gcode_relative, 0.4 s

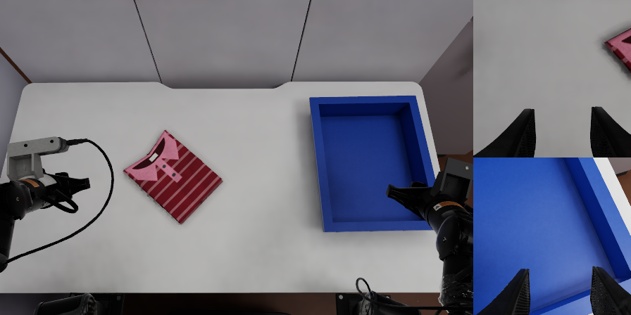R 231 -386 241, 57 -19 -80, -31 -95 0, 34. L 246 348 224, 43 6 -90, 17 -99 1, 34. Camera 11 -16 951, 38 0 -93, 0 -100 0

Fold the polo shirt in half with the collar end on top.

T1 G91 G1 X0.0 Y0.0 Z0.0 A0.0 B0.0 C0.0 S34.7
T2 G91 G1 X-5.0 Y3.9 Z-0.3 A0.3 B-0.9 C2.3 S34.8
